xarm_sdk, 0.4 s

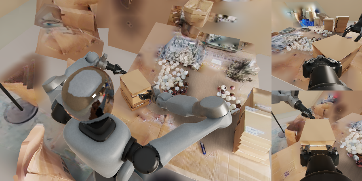R 498 82 211, 37 70 -61, 88 -47 -1, 71. L 595 279 210, 43 -76 -49, -87 -49 -2, 0. Camera -228 -316 1273, 53 33 -78, 53 -85 0
right.set_servo_cartesian([498.3, 81.7, 210.8, -179.3, -52.1, 61.1])
right.set_gripper_position(594)
left.set_servo_cartesian([595.2, 279.3, 209.7, -177.6, -60.6, -63.0])
left.set_gripper_position(0)

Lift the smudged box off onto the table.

right.set_servo_cartesian([499.6, 87.4, 212.1, -179.1, -52.0, 61.0])
right.set_gripper_position(585)
left.set_servo_cartesian([591.7, 274.4, 210.8, -177.3, -60.6, -63.3])
